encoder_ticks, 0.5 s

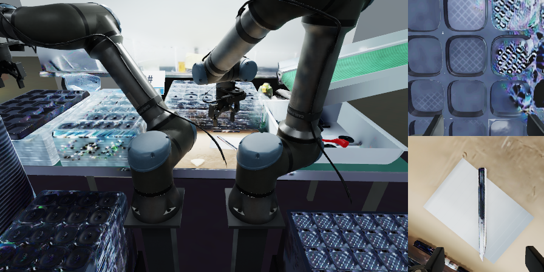R joints -61 -86 -131 -51 89 175, 406 -82 88, 0 -1 -100, -55 84 0, 87. L joints -22 -128 -49 -92 92 74, 407 798 251, 0 0 -100, -12 -99 0, 88. Camera -563 -8 560, 88 1 -48, 1 -100 0
1350,1065,559,1462,3062,4044,87,1795,591,1486,999,3089,2892,88

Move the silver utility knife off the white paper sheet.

1348,1059,534,1493,3063,4042,45,1795,591,1486,999,3089,2892,88
